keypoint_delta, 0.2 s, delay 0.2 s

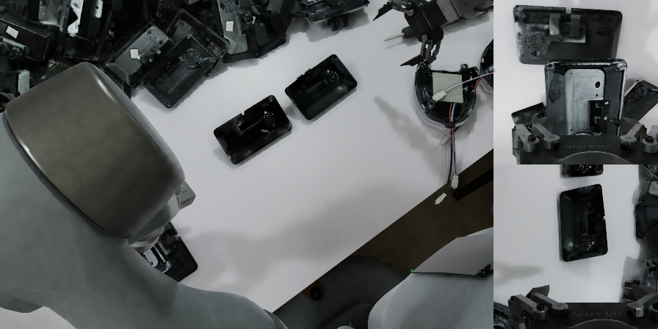R 280 813 532, -40 91 13, -54 -35 77, 102. L -220 849 85, -30 92 -26, 60 -3 -80, 85. Camera 947, 0 95 32, 100 0 0

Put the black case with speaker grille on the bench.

R539491519504503497500500505 L500493498487501515511500484
